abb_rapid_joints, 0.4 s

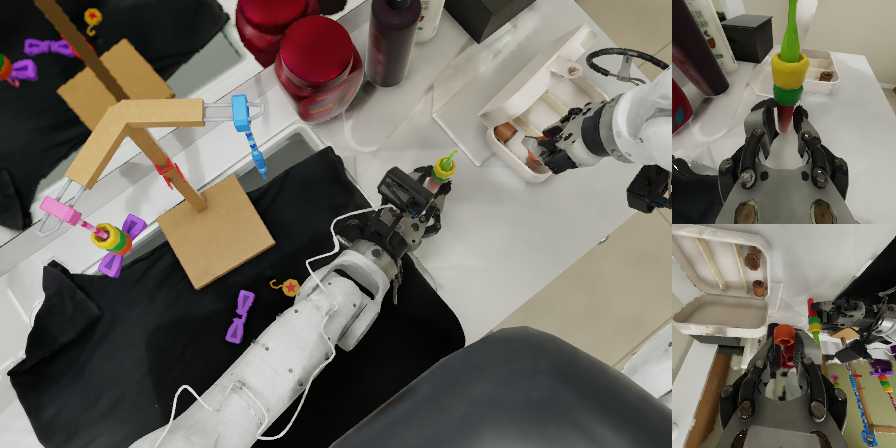R joints -90 76 49 -138 -145 17 2, 268 -386 199, 33 10 -94, -27 96 0, 26. L joints 34 -93 13 -63 34 4 16, 332 -285 62, 26 -95 -18, -96 -27 3, 21. Camera 211 -7 980, 17 -13 -98, -61 -79 0
T_ROB_R: MoveAbsJ [-90.0,76.1,49.3,-138.3,-145.1,17.5,2.3], vmax, fine, tool0;
T_ROB_R: g_MoveTo 26.0;
T_ROB_L: MoveAbsJ [33.6,-93.5,13.0,-63.5,33.6,4.2,15.9], vmax, fine, tool0;
T_ROB_L: g_MoveTo 21.1;

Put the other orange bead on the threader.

T_ROB_R: MoveAbsJ [-87.7,79.0,52.9,-140.4,-141.9,18.2,0.5], vmax, fine, tool0;
T_ROB_R: g_MoveTo 0.0;
T_ROB_L: g_MoveTo 0.0;
